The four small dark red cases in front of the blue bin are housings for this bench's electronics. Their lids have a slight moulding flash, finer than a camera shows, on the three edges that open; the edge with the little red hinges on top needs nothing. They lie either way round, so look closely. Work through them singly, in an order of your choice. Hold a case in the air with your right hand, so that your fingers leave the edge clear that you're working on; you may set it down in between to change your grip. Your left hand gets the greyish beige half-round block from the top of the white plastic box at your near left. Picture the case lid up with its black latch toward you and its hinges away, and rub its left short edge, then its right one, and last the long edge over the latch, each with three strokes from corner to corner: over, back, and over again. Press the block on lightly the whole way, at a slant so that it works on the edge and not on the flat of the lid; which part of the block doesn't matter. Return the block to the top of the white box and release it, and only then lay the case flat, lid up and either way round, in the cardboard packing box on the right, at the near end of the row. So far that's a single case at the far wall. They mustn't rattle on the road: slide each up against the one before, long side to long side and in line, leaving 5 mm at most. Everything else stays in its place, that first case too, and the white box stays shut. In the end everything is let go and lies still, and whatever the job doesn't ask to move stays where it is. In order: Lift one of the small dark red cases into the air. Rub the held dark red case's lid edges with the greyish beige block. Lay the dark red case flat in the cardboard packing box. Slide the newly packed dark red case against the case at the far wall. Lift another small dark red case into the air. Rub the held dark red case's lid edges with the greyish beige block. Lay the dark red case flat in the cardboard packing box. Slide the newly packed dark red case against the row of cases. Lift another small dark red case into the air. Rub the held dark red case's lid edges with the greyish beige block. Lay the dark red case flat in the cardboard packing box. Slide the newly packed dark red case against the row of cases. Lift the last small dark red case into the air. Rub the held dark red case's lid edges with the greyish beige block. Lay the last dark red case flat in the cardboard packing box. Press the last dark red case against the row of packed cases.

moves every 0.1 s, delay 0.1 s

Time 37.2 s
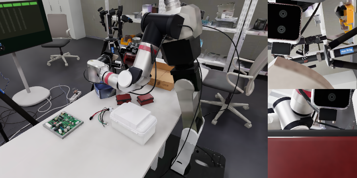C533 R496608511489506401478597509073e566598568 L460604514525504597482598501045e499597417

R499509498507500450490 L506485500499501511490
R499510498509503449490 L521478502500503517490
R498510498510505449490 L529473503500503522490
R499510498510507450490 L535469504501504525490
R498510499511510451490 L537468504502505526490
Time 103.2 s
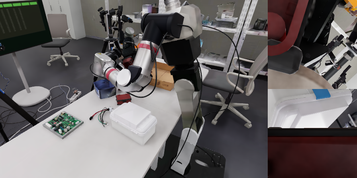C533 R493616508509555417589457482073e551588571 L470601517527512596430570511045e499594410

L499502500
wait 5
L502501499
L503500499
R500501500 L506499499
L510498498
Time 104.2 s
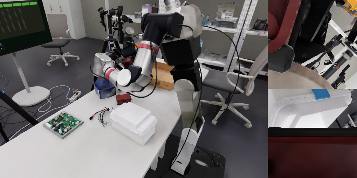C533 R493616508510555417589457482073e551588571 L470601517526513596429570510045e499594410

L512496498
L512496498
L512496497
R499501501 L512496497
R499501501 L511496497
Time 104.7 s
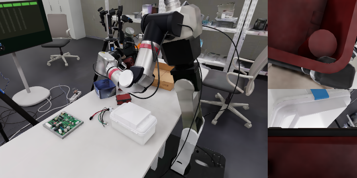C533 R494616508510554417589457483073e551589571 L474599516526513596429570510045e502593407

L511496497
L512496497
R500501501 L512496497
R500502501 L512496497
L512496498
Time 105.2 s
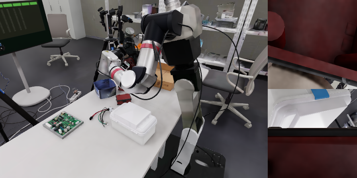C533 R494616508510554417589457483073e551589571 L479597515526513596429570510045e505593404

L511496498
L511495497
L512496497501500499490
L511496497
R500502500 L509497498
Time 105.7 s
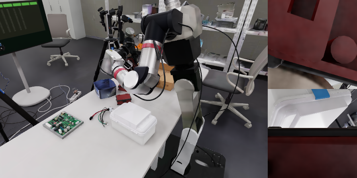C533 R494616508510554417589458483073e551589571 L484595513525512596429570510045e507592402

L507498499
L505499499
L503499499
L503499500
L502499500
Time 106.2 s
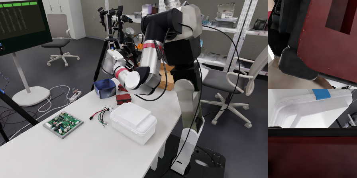C533 R493617508509554417589458482073e551589571 L486594513526512596429570510045e509592401

L502499500
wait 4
R500500500 L498500500
R500499500 L497501501
L493502502
L490503503
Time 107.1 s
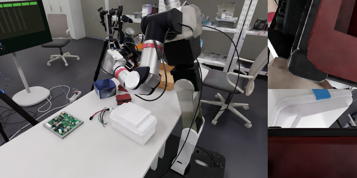C533 R493617508509555417589457482073e551589571 L485595513526512596430571510045e508592401

L489503503
L489503503500500501490
L489504503
R500499500 L489504503
R500499500 L490504502
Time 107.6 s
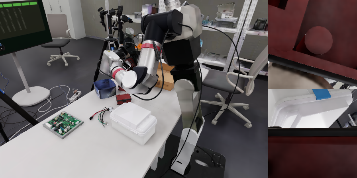C533 R493617508509554417589457482073e551589571 L481597514527513596430570510045e505593404

R500499500 L489504502
L489505503
R500499501 L489505503
R500499501 L489505502
L489505502
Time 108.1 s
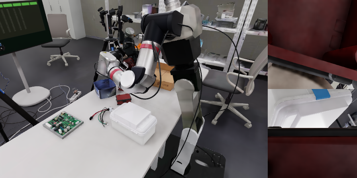C533 R493617508509554417589457482073e551589571 L476598515527512596430570511045e503594407

L489505502
R500499500 L489505502
L489505502
R499499500 L489506502
L491505502
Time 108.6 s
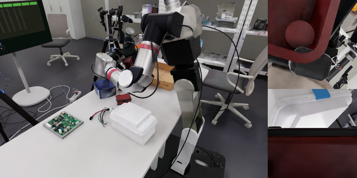C533 R493616508509555417589457482073e551589571 L472600516527512596430570511045e501594410

L493504501
L496503500
L497503500
L498503500
L498503500
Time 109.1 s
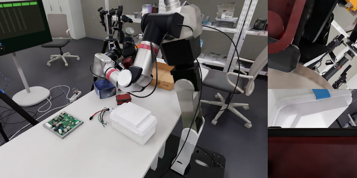C533 R493616508509554417589457482073e551589571 L470601517527512596430570511045e499594411

L498502499
L498502499
L499502500
L499502500
L497499498
L494496497
R501499500498497507490 L488489494
R502499501496493513490 L484481492
R503499502492488522490 L484480492
R503499503489484530490 L487482494501500499490
R504498503488483537490e509504502 L492486500500499494490
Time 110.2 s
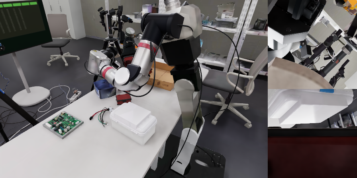C533 R493614508507549413599484499073e553590570 L464595513527513596430570510045e496591410

R504496503487483544490e510505501 L496488505498499490490
R504498504487485546490 L501488510497500484490
R504497503487487546490 L503485514496500480490
R504496503489489547490 L503484517495500478490
R504496503490492548490 L503483517494500477490
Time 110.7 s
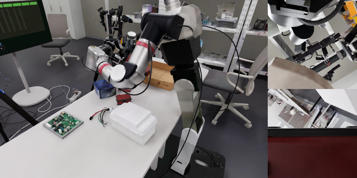C533 R494611510501529404571567521073e558594569 L463590517528511595452588504045e491589411

R504497503491495549490 L503486514495500481490
R505497503492497548490e515508496 L502489511497500486490
R505496503493499548490e515507498 L505494506499500491490
R504497503495501546490 L507499501500500496490
R503498502497502537490 L514505496
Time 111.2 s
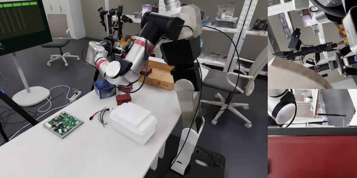C533 R496608511490509401484598510073e565598566 L464586522531509595478597498045e487587413

R503498501498503529490 L519509494
R503499501499502517490 L520511493
R502500500499501507490e505499505 L520511492
Re503497508 L515507495
R502503500 L509503497
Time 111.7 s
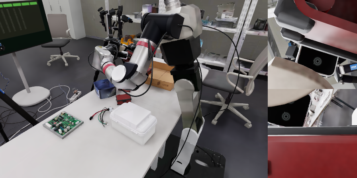C533 R496606512485500401449585508073e569601563 L473592519531509595479598497045e494589408

R501503500 L504500499
R501502500 L502499500
R501502500 L501497501
R501502501 L500497501
L500498501
L500498501
L500498500
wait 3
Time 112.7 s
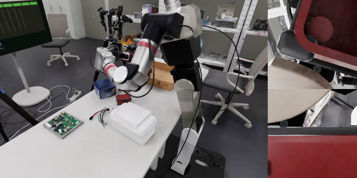C533 R496607512485501401449586508073e569600565 L475592518531509595479598498045e496590407

R499499500
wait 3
R494496502
R493496503
R496497501
R498498500
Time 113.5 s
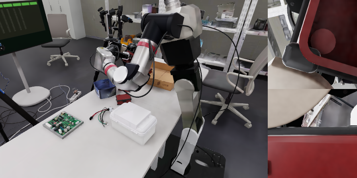C533 R495606512485501401449586509073e567600565 L475592518530508595479598498045e496590408

R498498500
R498498500
R498498500
R499498500
R499498500
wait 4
R499499500 L500502501
L499503501
L497507501
R501499500 L496511502
R501499499 L495513502
L495513501
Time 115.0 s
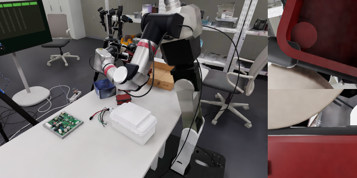C533 R495606513485501401449586509073e567600565 L473594519531508595479598499045e495591409

L494513500500499500490
L494513500
L494512500
R501500500 L494512501
L494512501500499500490
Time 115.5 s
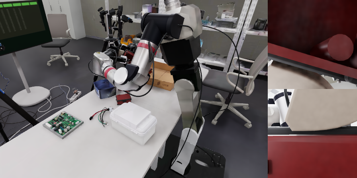C533 R495606512485501401449586508073e567600565 L470599519530507595479598499045e496593412

L495512500
L494512500
L494512501
L494512501499499500490
L494512500
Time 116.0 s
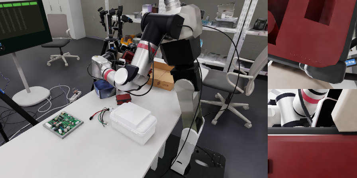C533 R495606512485501401449586508073e567600565 L468604520529507595479598499045e496594414

L496510500500499500490
L497507500
L498504500
R500501500 L499503500
L499503500
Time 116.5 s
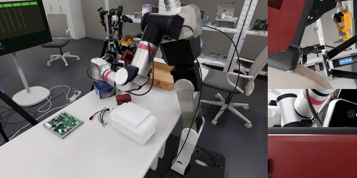C533 R495606512485501401449586508073e568600565 L466606520529506596479598500045e496595416

L499503500
L499502500
hold
hold
L500500499
R501500500 L501497499
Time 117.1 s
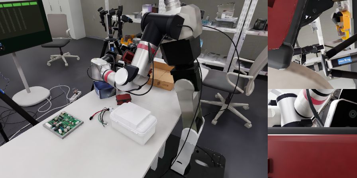C533 R495606512485501401449586508073e568600565 L466607520528507596479598499045e496595416

L503494499
L504490499501499500490
L506488498
L506489498501499500490
R499501500 L505489498
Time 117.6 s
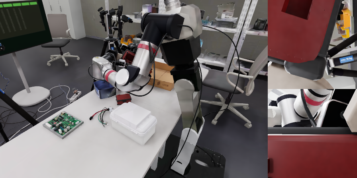C533 R495606512485500401449586508073e568600565 L468604519527507596479598499045e498595414

L506489498501499499490
L506489498
L506489498
L506489498
L505489498501500500490
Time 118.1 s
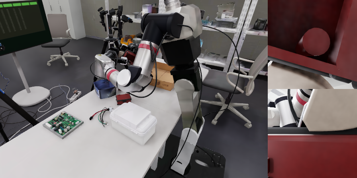C533 R495606512485501401449586508073e568600565 L470600518525506597480598499045e499594410

L505489499
L506489499501499500490
L506489498
L506489498
L506489498
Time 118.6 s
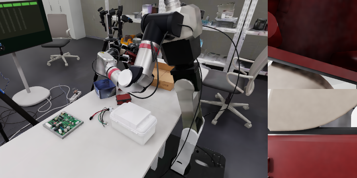C533 R495606512485501401449586508073e568600565 L473595518524506597480598499045e501593408

L506489498502500500490
L505491499
L504493499
L503495500
L502497500
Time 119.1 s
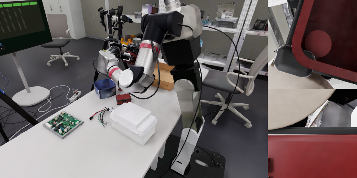C533 R495606512485501401449586508073e568600565 L475592517524505597480598500045e502592406

R500499500 L501497500
R500499500 L501497500
R500500501 L501498500
R500500501 L501498500
hold
hold
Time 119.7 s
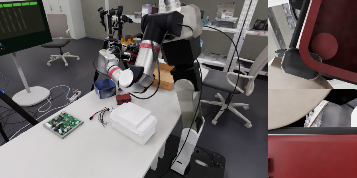C533 R495606512485501401449586508073e567600565 L475591517524504597480598501045e502592406

R499500500 L499501500
L499503500
L497506501
L496509502499501500490
L494511502
L494512502
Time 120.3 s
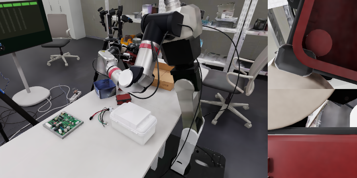C533 R495607512485501401449586509073e567600565 L474593517525504597480598501045e501593408

L494512501
L495512501
R501499499 L494512501
L494512501
L495511501
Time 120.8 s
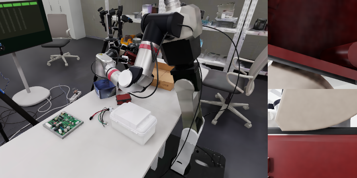C533 R495606512485501401449586509073e567600565 L471598518525504597480598501045e501594410

L495511501
L494512501
L494512501
L494511501
L494511501
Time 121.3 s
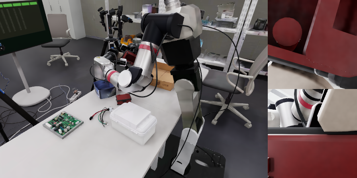C533 R495606512485501401449586508073e567600565 L469602518525504597480598501045e500596413

R500500501 L494511500
L495511500
L496509501
L497508501
L498505500
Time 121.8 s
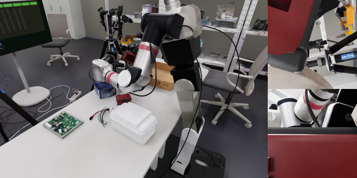C533 R495606512485501401449586508073e568600565 L466606519525504597480598501045e499596415

L499504500
L500503500
L500503499
L500503499
L500503500
L500503500
L500503499
L496500498
R500500500 L492499497
R502507499502500492490 L483494495
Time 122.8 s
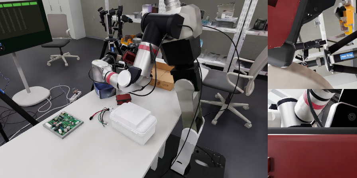C533 R495606512485501401449586508073e568600565 L466607518525505597480598501045e499596416

R504514498504501484490 L476489495
R508524496507503472490 L480490495500498501490
R512532495509504463490 L486494496
R515539495510507457490 L494500493498499503490
R515542494511511454490 L498503491497499506490
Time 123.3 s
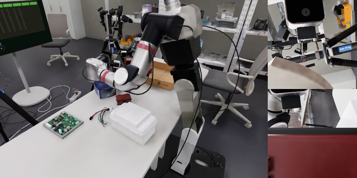C533 R497616511483519403495598520073e571599568 L458604515525506597479598499045e495594415

R517543494511514455490 L501508484494498509490
R517543494511516457490 L501511480492498512490
R517543494510518460490 L502516473490499515490
R516542494509520462490 L503518469488500518490
R517542494508522465490 L505522463485501521490
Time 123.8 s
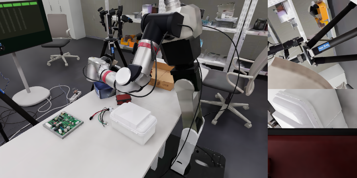C533 R505638509484551416573564525073e578598571 L460611505520525595458590485045e498590405

R517542494508524467490 L506524458484503524490
R517542494506524470490 L506524458484506522490
R515541493505525473490 L505523461485507520490
R514539494504521479490 L504519467488508518490
R512536495502516485490 L504516471490507515490
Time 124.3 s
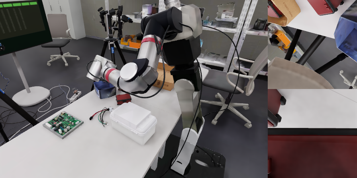C533 R511657507483569430598515491073e583601568 L463623486513555582428562469045e504581392

R508530497501511490490 L502512477492506511490
R506526497501505494490 L502510482494505509490
R503517498500502497490 L500505489496504506490
R503510498 L500502494498502503490
R502504499 L499500498
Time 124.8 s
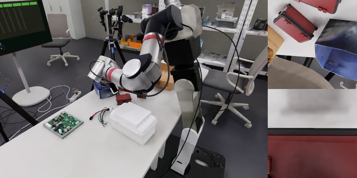C533 R514671506483574434597501475073e584604562 L465630475510569572414543471045e507575386

R502502499
R502502499 L498498501
R502502499 L498498501
R502501499 L498498501
R502501499
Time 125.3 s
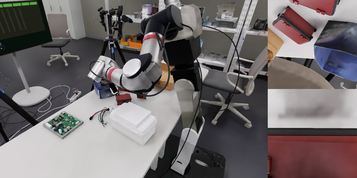C533 R514672506483573434597500475073e584604561 L465630474509569572414542471045e507575386

R502501499
hold
R501502500
R500503500
R500503500
R500502499
R500502499
R500502500
R500502500
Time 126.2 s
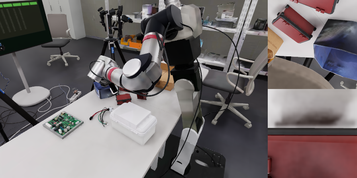C533 R514673506483574434597500475073e584604561 L465630474509569572414542471045e507575386

R499503500
R499502500
R500500500
hold
hold
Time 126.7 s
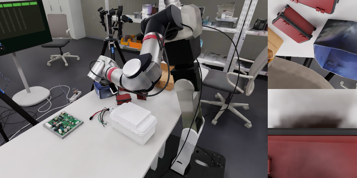C533 R514674506483573434597500475073e584604560 L465630474509569572414542471045e507575386

hold
R500500501500500500508
R500501502
R501502505501500500500
R502502507
R503503510502500499500
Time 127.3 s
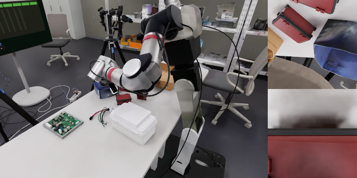C533 R514674506483573434597500475073e584604561 L465630474509569572414542471045e507575386

R503504511503500499500
R503505511503500499500
R503505510503500499500
R503505510
R503505510502500499500
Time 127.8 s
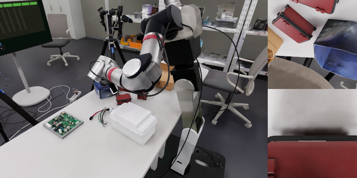C533 R515676510484576437597500475073e584603562 L465630474509569572414542471045e507575386

R502505508
R502504506502500499500
R501502504501500499515
R500501502501500500515
R500500501500500500509
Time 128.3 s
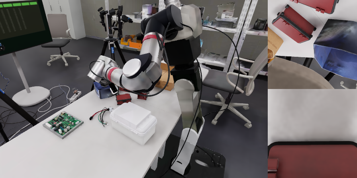C533 R516677513484578439597500475082e585603563 L465630474509569572414542471045e507575386

hold
R499499500501500500500
R499498500503500499500
R500496498510500497500
R499494498517499496500
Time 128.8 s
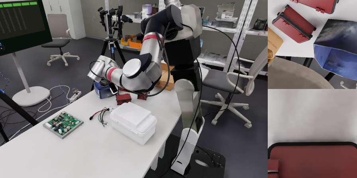C533 R516677514486581443597499474087e583603562 L465630474509569572414542471045e507575386

R498492496524499494500
R497493495530499493500
R496496493528498494500
R496500494525499494500
R498502497518500496500
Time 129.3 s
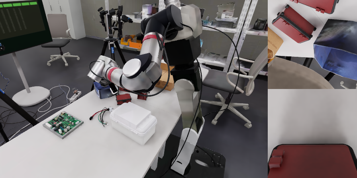C533 R516675513497599486597499475087e574605556 L465630474509569572414542471045e507575386

R498501497511500498500
R499501501505500499500e488497501
Re492496506
R499500502
hold
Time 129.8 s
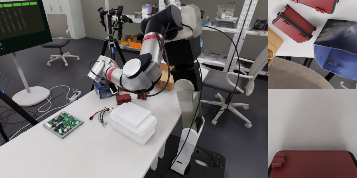C533 R516676512500600500597500475087e567604551 L465630474509569572414542471045e507575386

hold
R499501500
R499503500
R500503500
R500502500
R500502500e493496507
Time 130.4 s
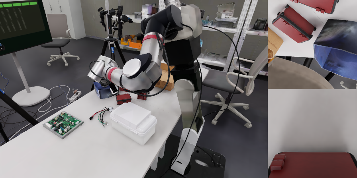C533 R516677512500600500597500475087e566604552 L465630474509569572414542471045e507575386

R500502500e492496508
R500500500
hold
hold
hold
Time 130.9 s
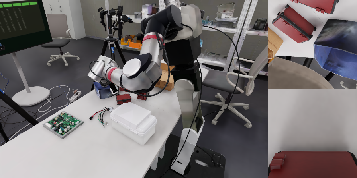C533 R516677512500600500597500475087e565603553 L465630474509569572414542471045e507575386

R500501500
R500502500
R500502500500500500460
R500502500500500500460
R500502500500500500460
R500502500500500500460
R500502500500500500460
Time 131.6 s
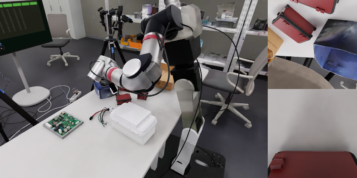C533 R516677512500600500597500475072e565603553 L465630474509569572414542471045e507575386

R500502500500500500460
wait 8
R500496500
R500490500
R498474500499501501490
R494461501498502502490
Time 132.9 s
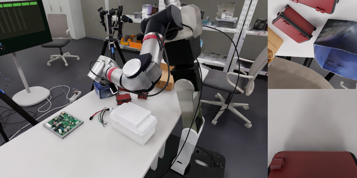C533 R516674512500600500597500475072e564603554 L465630474509569572414542471045e507575386

R482457501495507506490e492492516
R473458501493512509490e491491516
R460458502489517513490 L497498498
R451458502485521515490 L494495496
R446456503481523516490 L490494496
